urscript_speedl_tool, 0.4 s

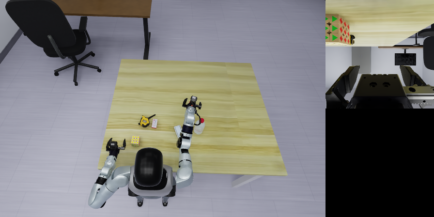R 214 952 662, 30 44 85, -94 0 33, 80. L -264 1060 436, 6 28 96, -100 0 6, 79. Camera 1160, 1 84 54, 100 -2 0

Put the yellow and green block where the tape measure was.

speedl(in_tool([0.000, 0.000, 0.000, 0.00, 0.00, 0.00]), a=5) # right
rq_move(0) # right
speedl(in_tool([0.001, -0.001, 0.000, 0.00, 0.01, 0.00]), a=5) # left
rq_move(1) # left
